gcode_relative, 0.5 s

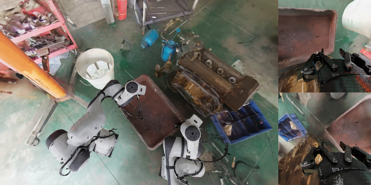R 251 -249 362, 32 -10 -94, -25 95 -19, 70. L 420 185 315, 37 13 -92, 57 75 34, 70. Camera -4 0 1355, 36 12 -93, 31 -95 0

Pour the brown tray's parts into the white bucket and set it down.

T1 G91 G1 X-76.5 Y105.6 Z-69.8 A-5.8 B8.5 C9.9 S69.9
T2 G91 G1 X45.6 Y-130.0 Z-62.4 A12.5 B12.2 C-23.3 S70.5
